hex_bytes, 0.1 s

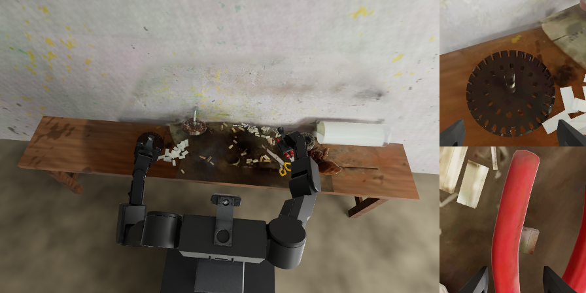R 384 1314 739, -5 99 14, 91 -1 41, 41. L -350 1164 667, -8 59 80, 93 33 -14, 70. Camera 1327, 1 87 50, 100 -1 0

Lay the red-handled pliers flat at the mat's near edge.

7ED80A7FE7F88078009548008008008008008004CD
